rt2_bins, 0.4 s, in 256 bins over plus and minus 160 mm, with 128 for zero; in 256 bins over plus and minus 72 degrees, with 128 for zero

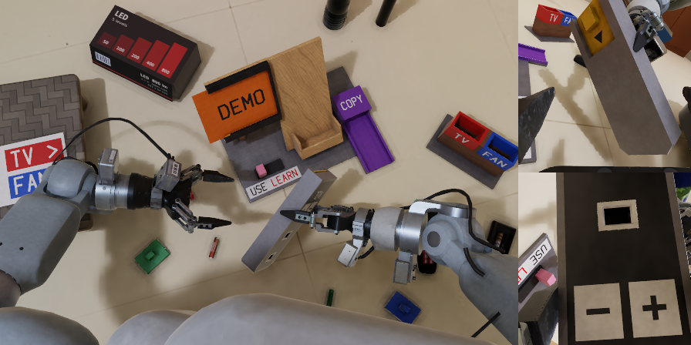R 299 19 154, 5 93 -37, -34 36 87, 88. L 290 130 178, 13 -98 -11, -86 -17 47, 101. Camera 101 41 1190, 24 5 -97, 20 -98 0

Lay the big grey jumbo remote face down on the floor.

0 140 155 158 143 81 156 138 128 128 128 128 128 128 0
